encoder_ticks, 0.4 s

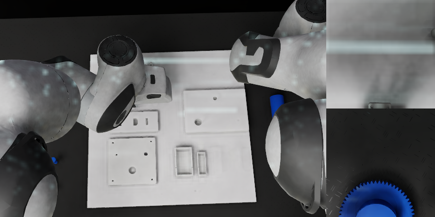R joints 2 34 -9 -121 12 155 30, 564 -324 33, 0 0 -100, 0 -100 0, 52. L joints -11 33 -10 -126 15 158 12, 501 37 24, 0 0 -100, 0 -100 0, 8. Camera 147 -23 1006, 32 -2 -95, -6 -100 0
2073,2439,1947,672,2183,3810,2384,52,1925,2428,1931,618,2214,3844,2183,8

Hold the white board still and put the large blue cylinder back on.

2090,2302,1930,492,2174,3850,2388,51,1926,2430,1932,617,2215,3847,2184,2
